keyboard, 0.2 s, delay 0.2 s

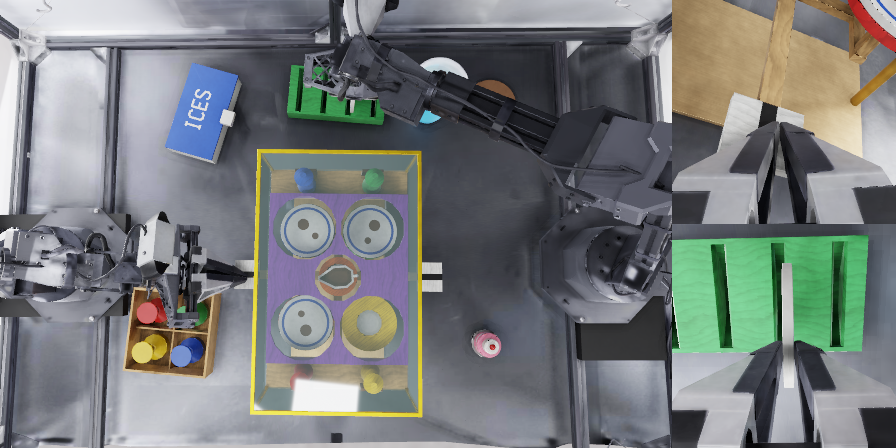R 26 744 302, 0 97 25, 100 2 -9, 6. L -158 730 -19, 89 46 -6, 13 -37 -92, 0. Camera 865, -1 100 9, 100 1 0

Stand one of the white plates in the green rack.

R> x6
